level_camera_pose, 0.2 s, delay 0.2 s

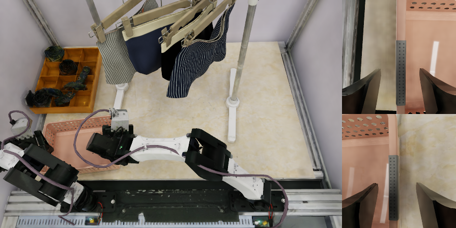R -235 879 382, -22 61 76, 97 20 12, 56. L -523 885 344, -1 74 67, 98 -11 13, 55. Camera 955, -3 87 48, 100 4 0
R441720346478561576597520512056 L369721336499574567598489513055

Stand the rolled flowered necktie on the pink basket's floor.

R443707344477562575597521513056 L370705338500574567598488513059
